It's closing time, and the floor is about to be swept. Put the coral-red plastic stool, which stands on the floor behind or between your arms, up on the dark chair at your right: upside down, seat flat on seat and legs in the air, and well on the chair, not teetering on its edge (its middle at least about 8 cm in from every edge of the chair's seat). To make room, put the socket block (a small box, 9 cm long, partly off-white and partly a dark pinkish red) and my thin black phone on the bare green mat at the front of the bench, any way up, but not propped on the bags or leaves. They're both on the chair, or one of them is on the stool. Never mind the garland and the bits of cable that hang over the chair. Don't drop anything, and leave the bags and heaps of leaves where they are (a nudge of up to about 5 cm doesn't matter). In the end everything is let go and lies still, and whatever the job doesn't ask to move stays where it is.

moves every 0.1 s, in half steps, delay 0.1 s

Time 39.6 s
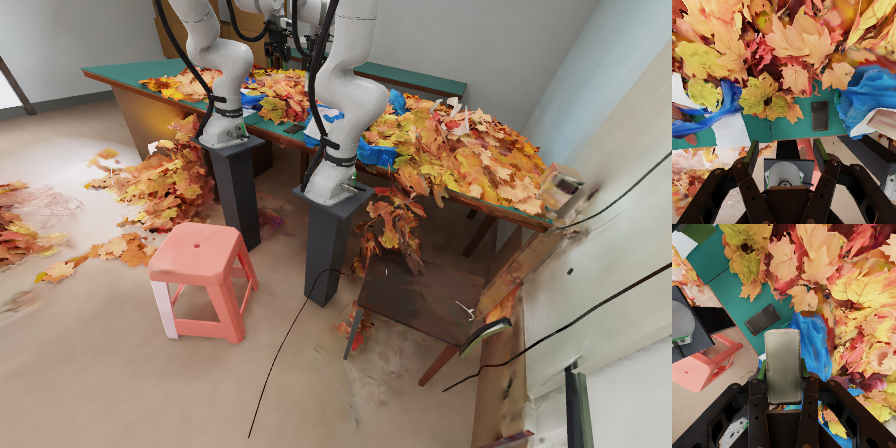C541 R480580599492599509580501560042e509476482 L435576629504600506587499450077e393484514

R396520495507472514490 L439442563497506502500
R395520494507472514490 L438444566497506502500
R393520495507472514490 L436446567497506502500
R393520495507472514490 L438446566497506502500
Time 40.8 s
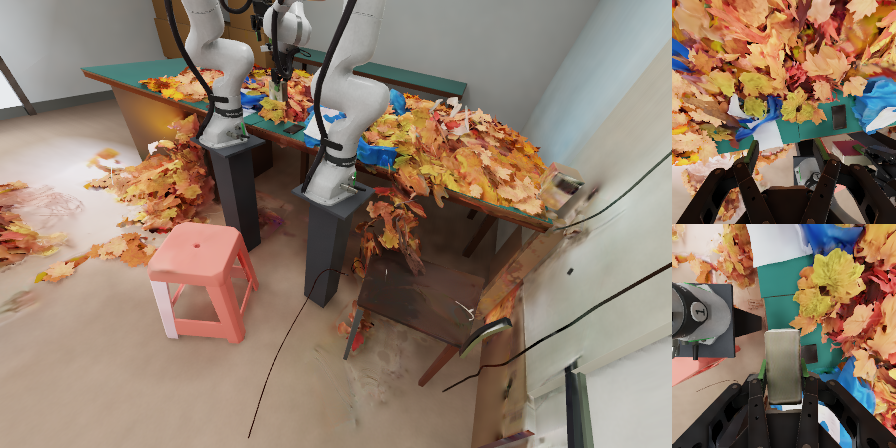C541 R441594591479597513549499587042e511479494 L416554652507599509583499444077e394479527

R447580514501492509490 L477498508494500506500
R458588516499496510490 L478498503494500506500
R470592520498498508490 L478498503496498505500
R477594520498500508490 L478498503496498505500
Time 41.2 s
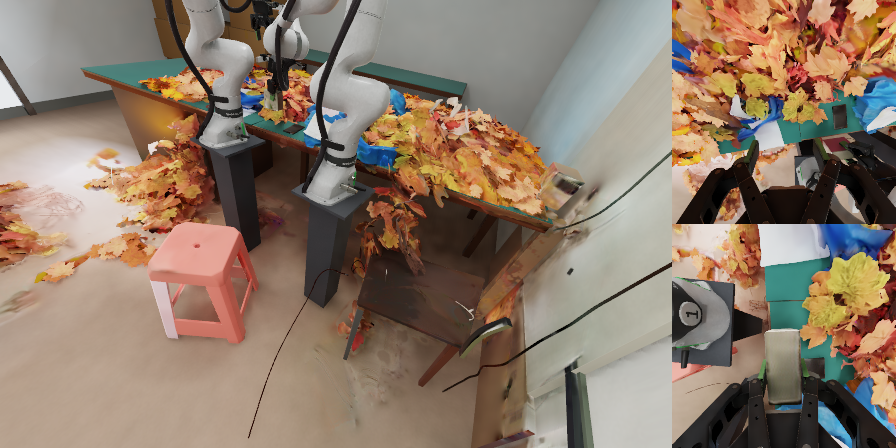C541 R436607592477596513544499590042e514484505 L416554653506599509582500443077e394478529

R483594521500502507490 L483500504
R483592521500504507490 L488500503
R482580519499504506490 L495500503
R481568518499504506490 L500500500
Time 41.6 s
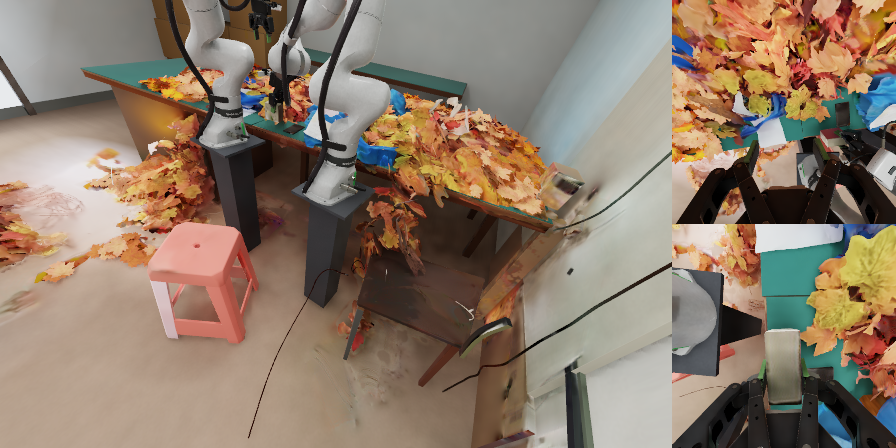C541 R437621592475596513543499590042e514490515 L413554653505600507583500444077e394478530

R480550521
R478538522
R481522522
R480510521
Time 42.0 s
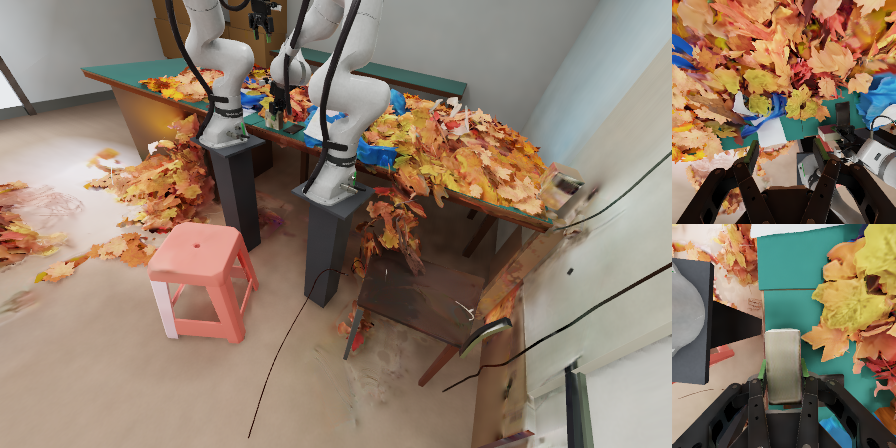C541 R437628592475596512543500590042e513493520 L413554654505600507583500444077e394478530

R482502519
R482500519
R483500518501504502524
R483500518501504502524
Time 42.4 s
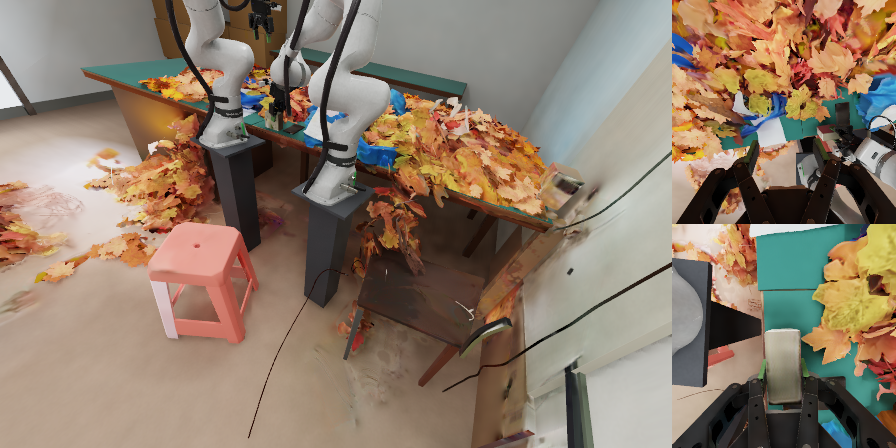C541 R436629593475596512544500590042e513494521 L413554654505600507583500444077e394478530

R487502516501504502524
R491504508499502503517
R497506502498500501508
R500506500
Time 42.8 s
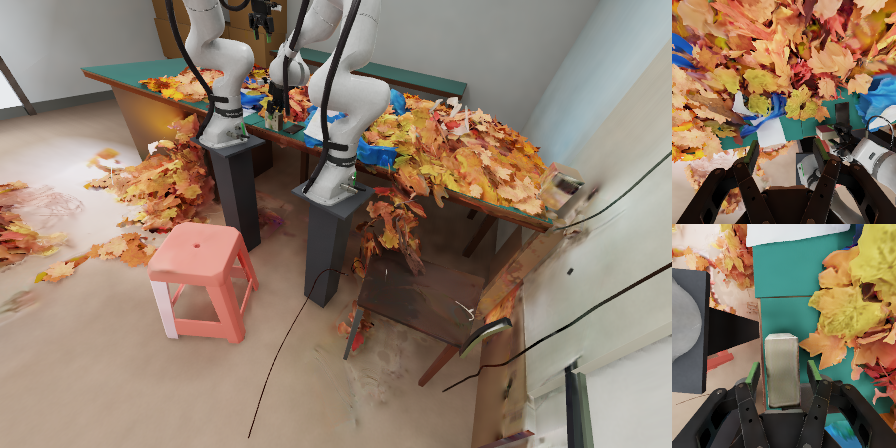C541 R434628595474596513545500589066e512495522 L413554653505600507583500444077e394478530

hold
hold
R503498498
R504498499
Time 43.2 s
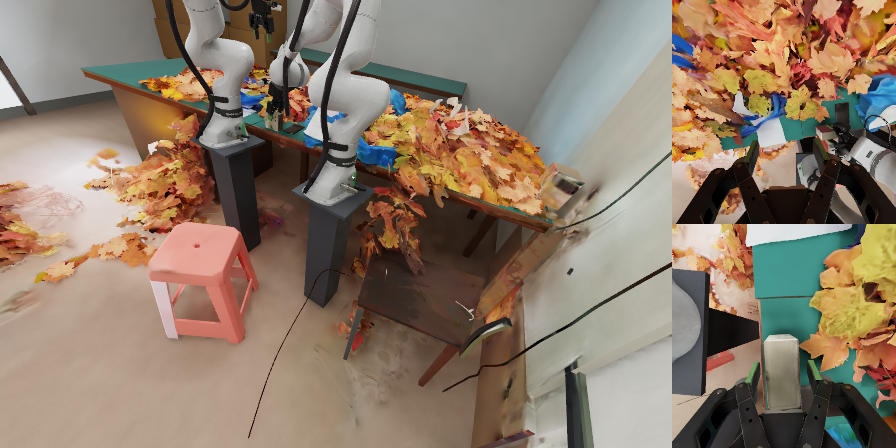C541 R434629595474596513545501589066e513495522 L414554653505600507583500444077e394478530

R504498499
R504498499
R504474499
R503454498
R503440498
R506446494
R508452490
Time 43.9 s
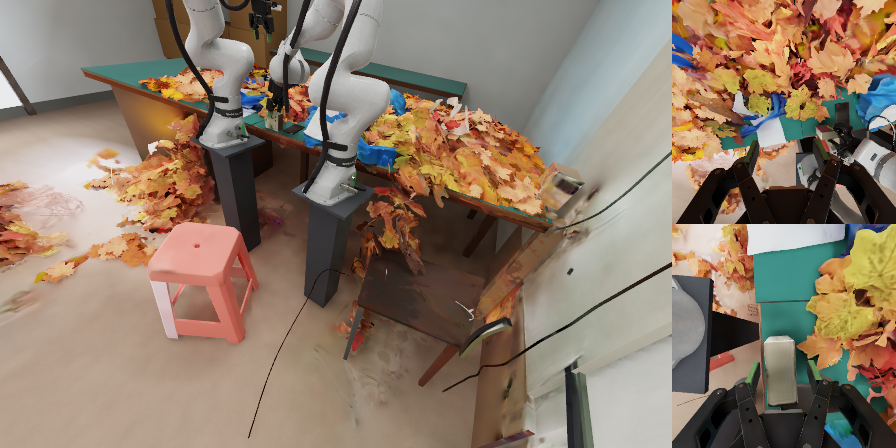C541 R434624596473595514545500589066e514494521 L413554653505600507583500444077e394478530

R506458487
R506464484
R506468484
R506470484
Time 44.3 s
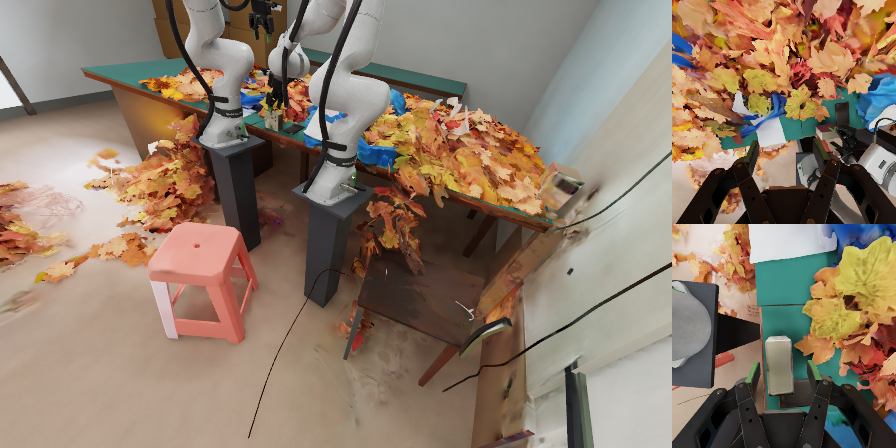C541 R434619597473595514545499589066e515492518 L413554653505600507583500444077e394478530

R506472484
R506472484
R508472483
R508478483
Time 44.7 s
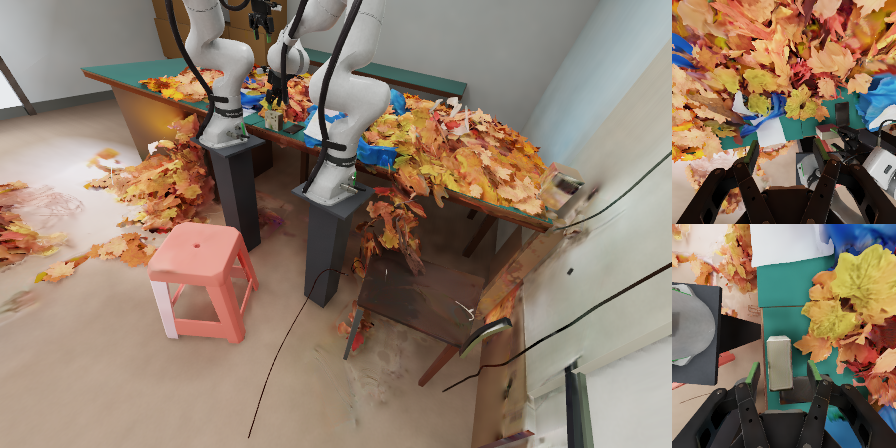C541 R433616597473595514545499589066e515490516 L413554653505600507583500444077e394478530

R509484484
R508490483
R506494484
R505494482
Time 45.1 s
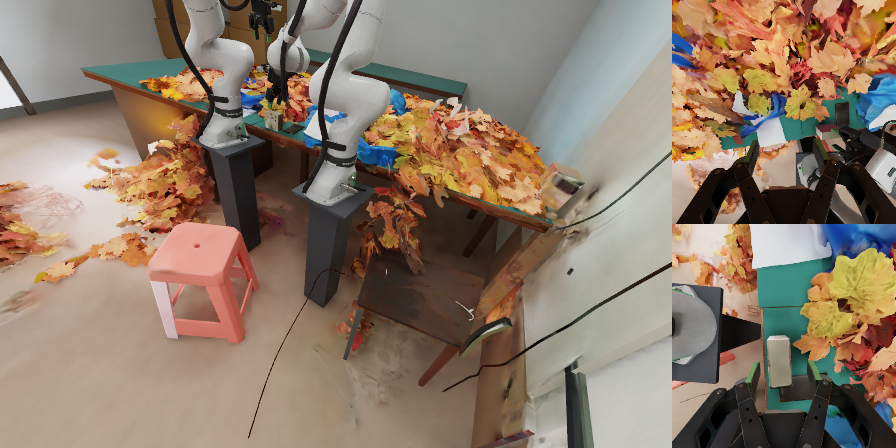C541 R434615597473595514545499589066e515490515 L413554653505600507583500444077e394478530

R505494482
R506494484
R507494488
R507496493
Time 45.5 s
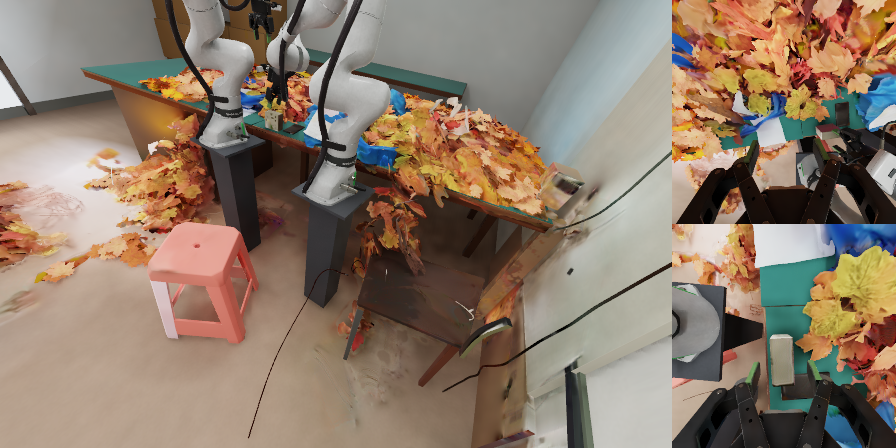C541 R434614595473596513545501590066e515489514 L413554653505600507583500444077e394478530

R505498497
hold
hold
R497502502
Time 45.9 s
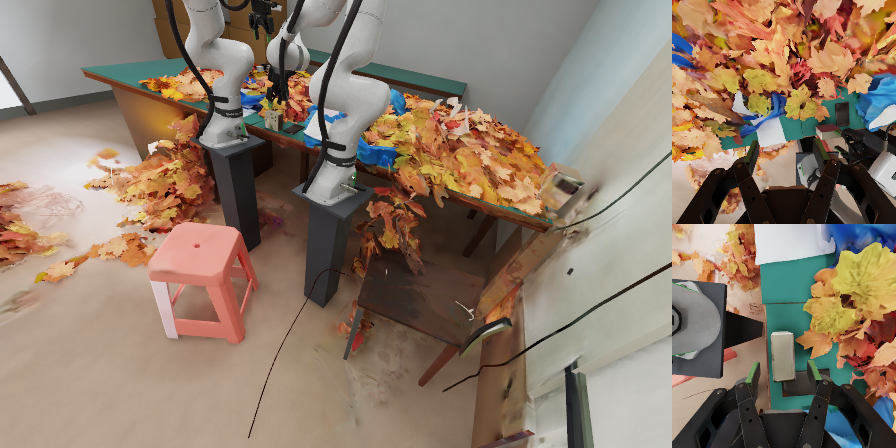C541 R435614594474596513545500589066e515488513 L413554653505600507583500444077e394478530

R497502502
R497502502
R497502502
R497502502
R497502502
R497502502
R510492486
R526482471
R536480442497508495520
R544480422495516489520
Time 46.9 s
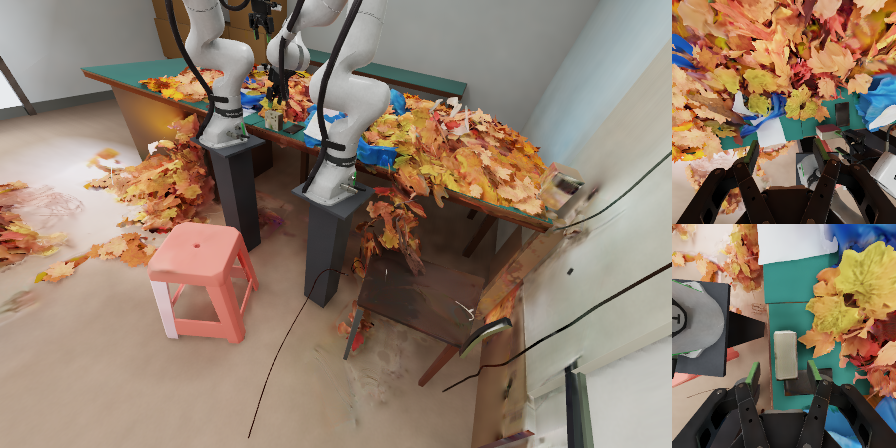C541 R436613592472596511545503589069e515486510 L413554653505600507583500444077e394478530

R545482412494518484517
R544484403494522480507
R545484402492526477500
R545484402492528477500
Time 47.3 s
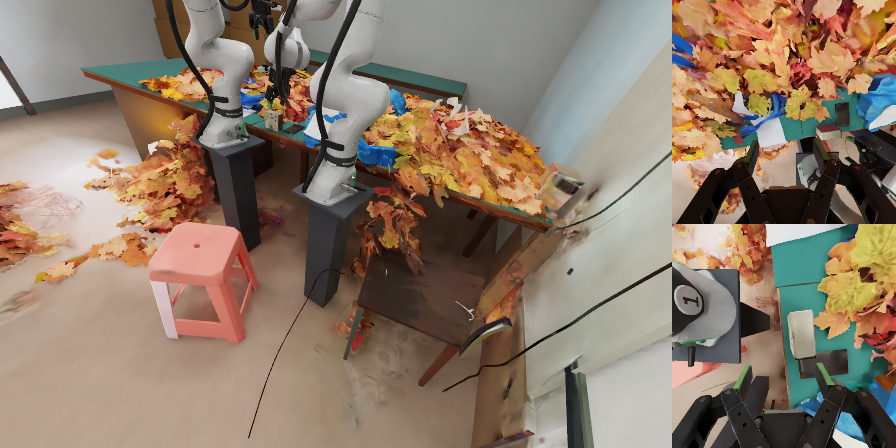C541 R439612578479597507552505585086e512481499 L413554653505600507583500444077e394478530

R544486403493528476500
R543486406493528476500
R541488407494528477500
R537494408494522477500
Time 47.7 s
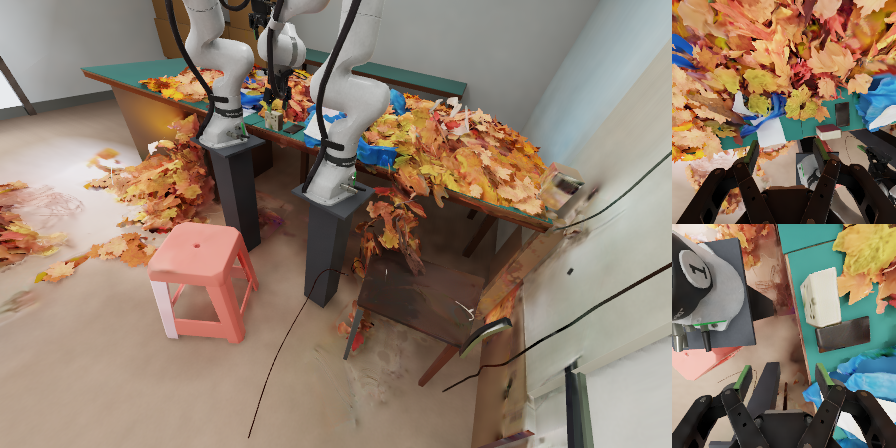C541 R444612561490599500563506577086e506477484 L413554653505600507583500444077e394478530

R532498408497516478500
R526502410498514479500
R522510411499506481500
R517518414498500482500
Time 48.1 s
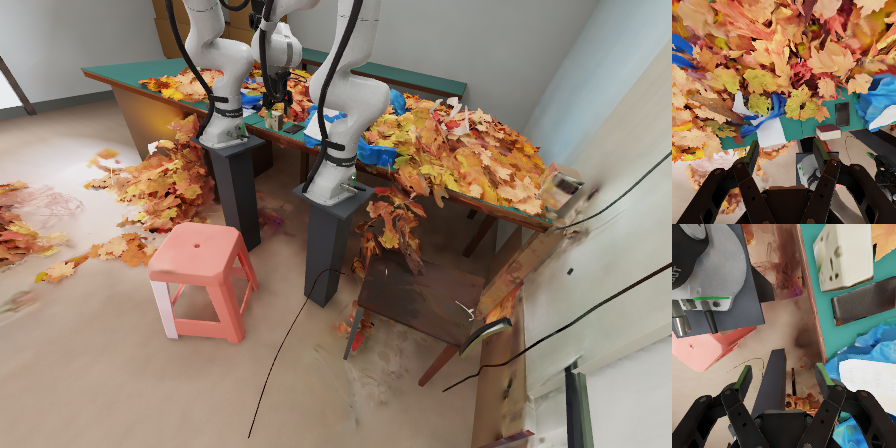C541 R448614547499600496566504575086e502476474 L413554653505600507583500444077e394478530

R514524416498496482500
R508534418499488484500
R501540422499482488500
R499546426499478488500
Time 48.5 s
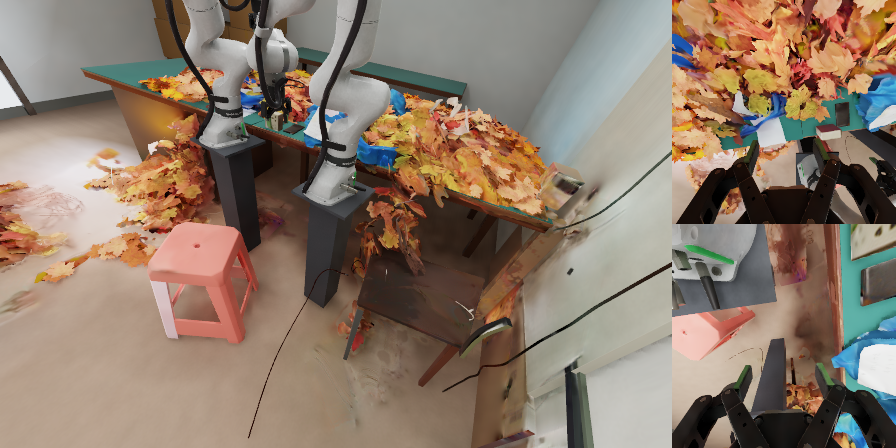C541 R449619535506600493562502578086e500477470 L413554653505600507583500444077e394478530

R494552434502472492500
R487558437503466493500
R480558441501466497500
R472560437500466500500
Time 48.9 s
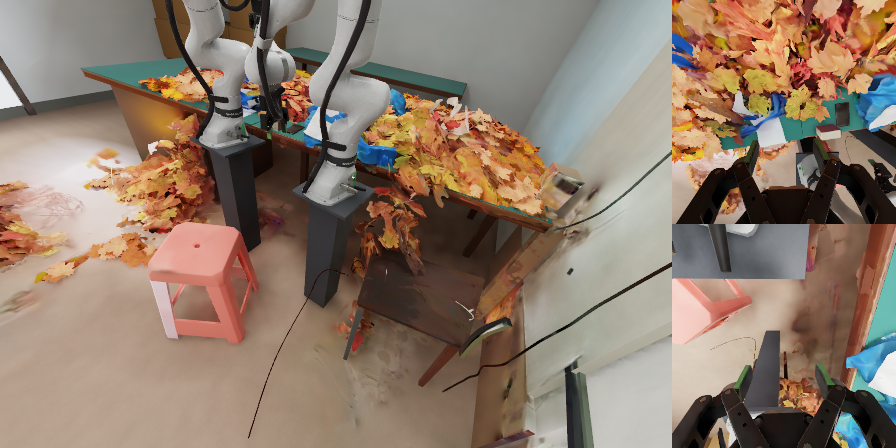C541 R451627524514599495548498588086e500477473 L413554653505600507583500444077e394478530

R467560436499468503500
R460562430497468507500
R454560420496470508500
R452560414494470509500
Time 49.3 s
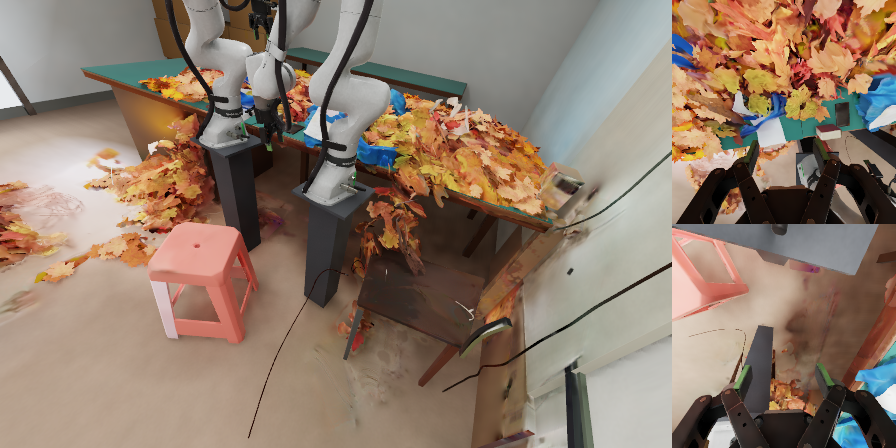C541 R449636515517599499531496595086e502479487 L413554653505600507583500444077e394478530

R452558414497470509500
R452554414501470509500
R452552417503470508500
R450548418504470509500
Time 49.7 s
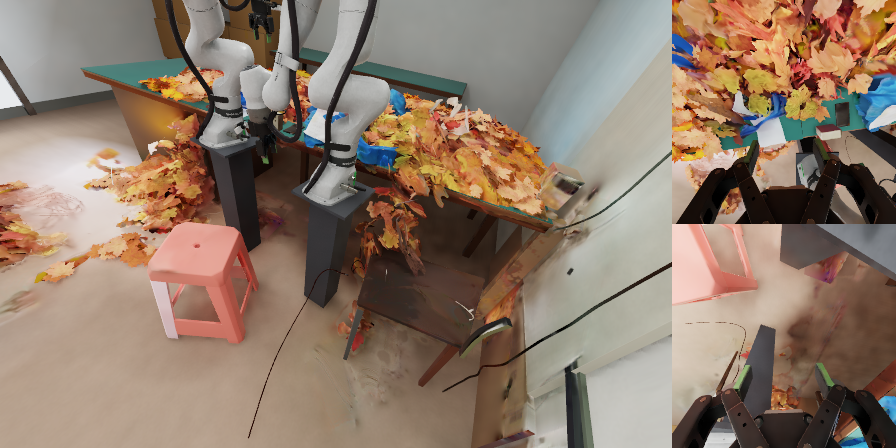C541 R445644502515599501514497599086e498483498 L413554653505600507583500444077e394478530

R447546420505472511500
R445544421505472511500
R445544421505472511500
R444544420505474511500
